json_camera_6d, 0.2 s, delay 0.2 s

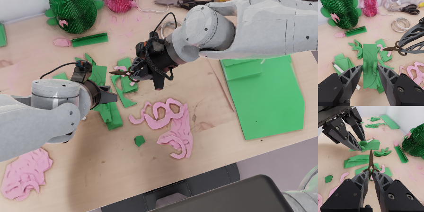R -62 -88 748, -68 25 69, -8 -96 26, 12. L -164 -45 735, 7 -21 98, 99 13 -4, 35. Camera 786, 0 -27 -96
{"right": {"position": [-0.062, -0.088, 0.748], "rotation": [-0.726, -0.123, -0.677, -0.084, -0.961, 0.265], "gripper": 0.012}, "left": {"position": [-0.164, -0.045, 0.735], "rotation": [0.119, -0.969, -0.217, 0.991, 0.131, -0.041], "gripper": 0.035}}

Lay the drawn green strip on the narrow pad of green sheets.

{"right": {"position": [0.003, -0.086, 0.739], "rotation": [-0.765, -0.103, -0.635, -0.087, -0.961, 0.261], "gripper": 0.000}, "left": {"position": [-0.161, -0.038, 0.737], "rotation": [0.053, -0.984, -0.170, 0.998, 0.058, -0.025], "gripper": 0.030}}
